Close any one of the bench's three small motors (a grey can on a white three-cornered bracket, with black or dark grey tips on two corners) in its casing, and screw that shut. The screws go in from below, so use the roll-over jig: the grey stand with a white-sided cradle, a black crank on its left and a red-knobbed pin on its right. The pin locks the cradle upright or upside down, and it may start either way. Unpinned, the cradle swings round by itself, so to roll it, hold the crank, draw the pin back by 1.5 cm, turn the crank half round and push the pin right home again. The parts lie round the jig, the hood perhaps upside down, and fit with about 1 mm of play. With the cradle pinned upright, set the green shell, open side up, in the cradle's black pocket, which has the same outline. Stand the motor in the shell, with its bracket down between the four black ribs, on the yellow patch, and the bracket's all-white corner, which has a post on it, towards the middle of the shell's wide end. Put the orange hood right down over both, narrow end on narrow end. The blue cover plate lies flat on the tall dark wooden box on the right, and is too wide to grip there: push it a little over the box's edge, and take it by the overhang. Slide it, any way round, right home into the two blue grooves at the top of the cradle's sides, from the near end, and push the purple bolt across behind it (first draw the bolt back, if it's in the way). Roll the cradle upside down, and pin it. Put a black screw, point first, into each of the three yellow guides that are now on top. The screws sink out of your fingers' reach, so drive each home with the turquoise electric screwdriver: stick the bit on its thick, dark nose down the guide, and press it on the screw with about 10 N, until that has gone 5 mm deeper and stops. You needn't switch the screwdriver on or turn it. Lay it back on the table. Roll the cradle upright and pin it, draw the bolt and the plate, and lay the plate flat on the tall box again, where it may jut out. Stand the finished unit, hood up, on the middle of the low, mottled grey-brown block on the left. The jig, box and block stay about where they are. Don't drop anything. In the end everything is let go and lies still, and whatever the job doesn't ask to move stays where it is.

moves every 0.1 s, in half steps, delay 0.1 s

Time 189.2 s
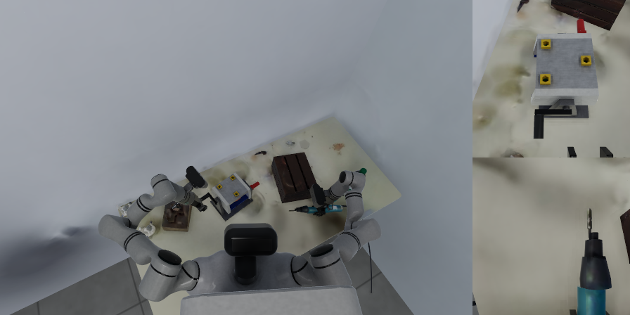C557 R599812375482598498488500599030e609730324 L467769364529593523562500422034e406721322

R503516499
R503516499
R503516499
R503516497
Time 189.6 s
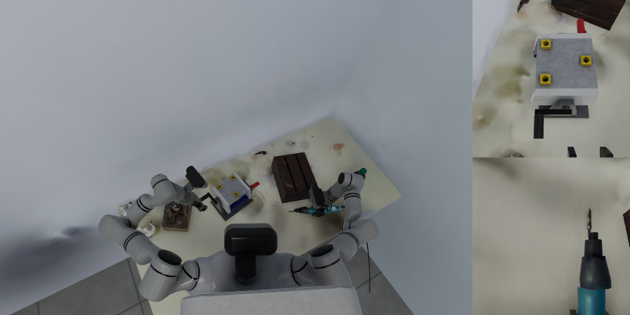C557 R599815375482598499488499599030e608731324 L467769364529593523562500422034e406721322

R501512496
R501506496
R503504497
R503504497
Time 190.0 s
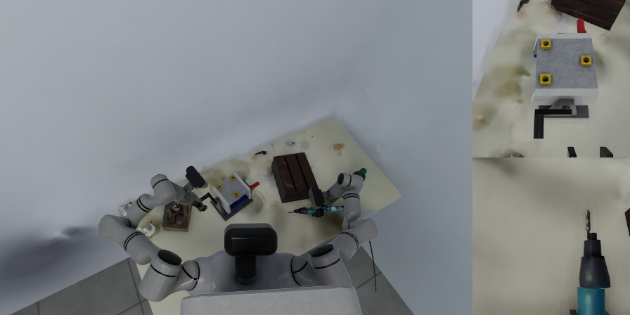C557 R599816375482598499488499599030e608731324 L467769364529593523562500422034e406721322

R503504497
R501502496
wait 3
R501506498
R501510498
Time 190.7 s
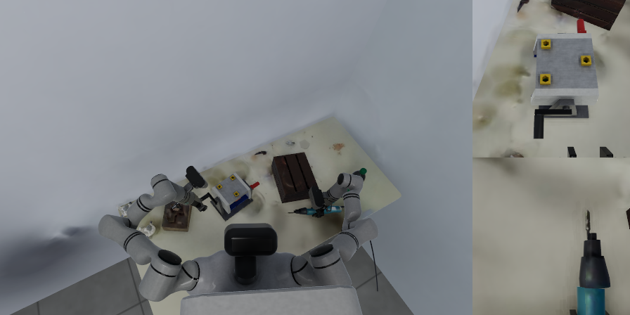C557 R599817375483598498488500599030e608731324 L467769364529593523562500422034e406721322

R501514498
R501514498
R501514498
R500500500
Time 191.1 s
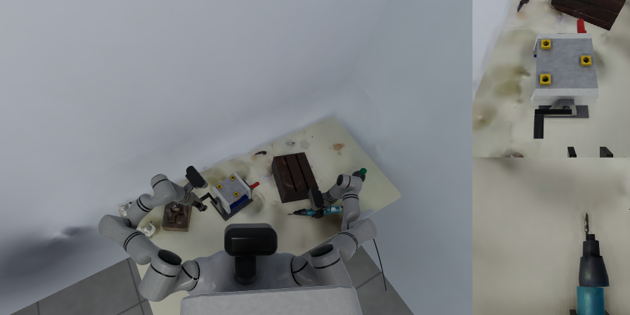C557 R599819375483598498488500599030e607732324 L467769364529593523562500422034e406721322

hold
R500498500
hold
R500500500500500500527 L500510511
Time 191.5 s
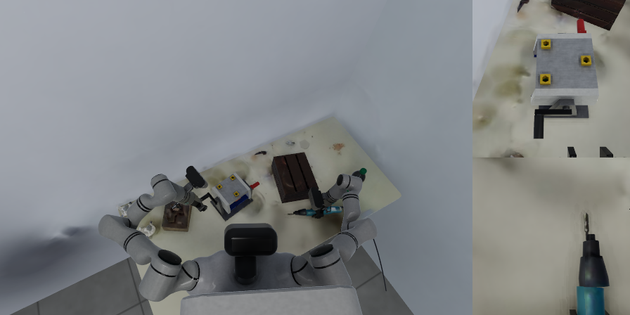C557 R599818375483598498488500599031e607732325 L467769364529593523562500422034e407721322

R500500500500500500527 L498522523
R500500500500500500523 L499526527497500501500
R500500500500500500507 L499526527
R500500500 L502524530497500501500
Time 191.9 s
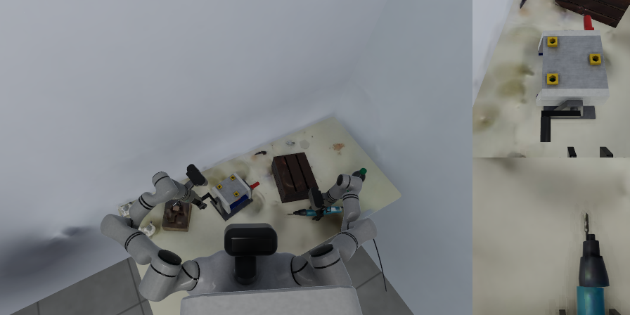C557 R599819375483598498488500599056e607732324 L466774370528594522562500422034e408723323

R500500500 L501526528497500503500
R499470502501496498500 L502522524
R497440501503492497500 L503518522
R499426502503492497500 L502516520
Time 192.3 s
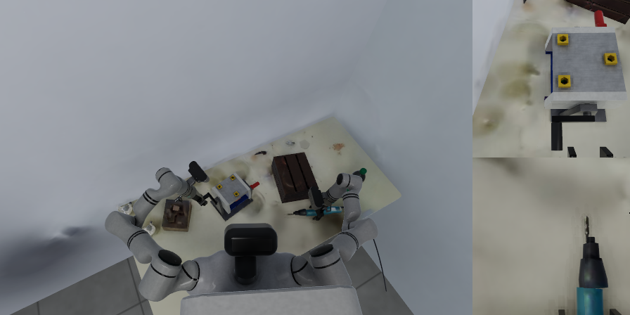C557 R598813375484599498485499599056e608731324 L466778374527594521562500421034e410723325

R495450496505482491500 L500520523499500502500
R487470500509470486500 L499524525
R484486497509464486500 L502524524
R486492497509466486500 L502522518497500501500
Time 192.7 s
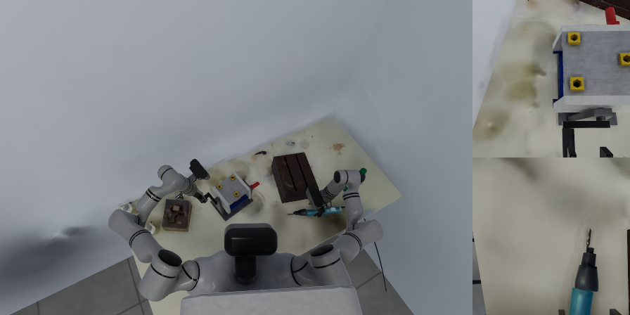C557 R596805375491600501467496594056e611729322 L465783379526594520562500421034e412724326

R485496495510466484500 L501522515
R482496496510464484500e495516490 L503520516
R480496497509464486500e493516491 L502522513
R480496497509466486500 L502520511499500502500
